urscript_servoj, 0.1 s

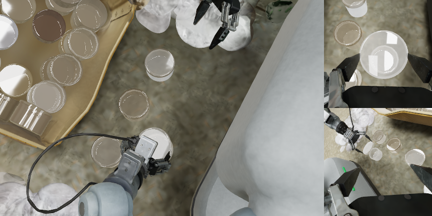R joints -38 -4 -45 125 71 -13 -22, 220 -165 307, 13 70 -70, 66 -59 -47, 101. L joints 74 -38 5 -107 5 15 46, 207 100 133, 0 -59 -81, -100 -4 3, 92. Camera 130 189 1067, 11 -20 -97, -87 -49 0
servoj([-0.6646, -0.0682, -0.7770, 2.1798, 1.2463, -0.2338, -0.3832]) # right
rq_move(0) # right
servoj([1.2977, -0.6674, 0.0896, -1.8683, 0.0843, 0.2571, 0.8055]) # left
rq_move(25) # left

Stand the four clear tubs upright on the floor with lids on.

servoj([-0.6612, -0.1699, -0.7718, 2.2767, 1.1116, -0.2368, -0.2885]) # right
servoj([1.2588, -0.7237, 0.1646, -1.8754, 0.2240, 0.3948, 0.8122]) # left
rq_move(74) # left
